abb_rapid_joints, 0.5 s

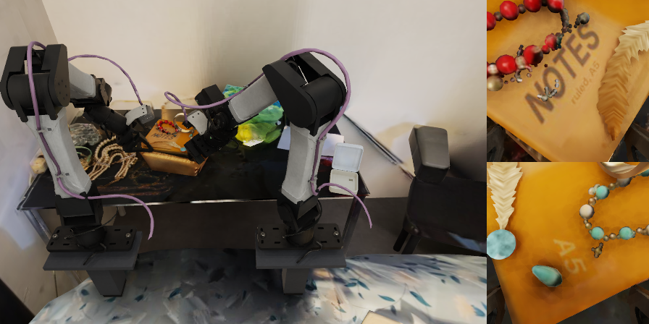R joints 41 88 43 -8 -4 -7, 274 5 94, 41 45 -79, 75 -66 2, 81. L joints 6 97 54 -36 40 74, 325 177 93, 22 -62 -75, -95 -32 -2, 80. Camera -490 -121 713, 75 1 -66, 0 -100 -1
T_ROB_R: MoveAbsJ [41.0,88.1,43.3,-7.8,-3.9,-6.9], vmax, fine, tool0;
T_ROB_R: g_MoveTo 81.3;
T_ROB_L: MoveAbsJ [6.3,97.3,54.4,-35.6,40.3,74.2], vmax, fine, tool0;
T_ROB_L: g_MoveTo 80.4;

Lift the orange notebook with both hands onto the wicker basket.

T_ROB_R: MoveAbsJ [42.0,88.4,43.0,-6.4,-4.3,-6.9], vmax, fine, tool0;
T_ROB_R: g_MoveTo 89.6;
T_ROB_L: MoveAbsJ [6.8,97.4,52.7,-41.5,41.9,73.8], vmax, fine, tool0;
T_ROB_L: g_MoveTo 89.3;
